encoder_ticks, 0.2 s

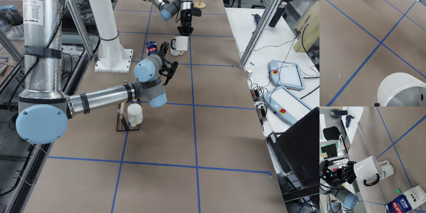R joints 56 -94 105 12 131 130, 391 -340 339, 20 88 -43, -35 -35 -87, 87. L joints -41 -139 -79 -136 -127 -34, 525 -52 237, 5 -63 -78, -79 -50 36, 6. Camera 413 -1071 916, -3 57 -82, 100 6 0
2689,979,3244,2186,3536,3527,87,1579,463,1149,505,603,1666,6

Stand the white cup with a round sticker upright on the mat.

2748,885,3349,1888,3690,3130,88,1612,402,1166,892,659,1922,0
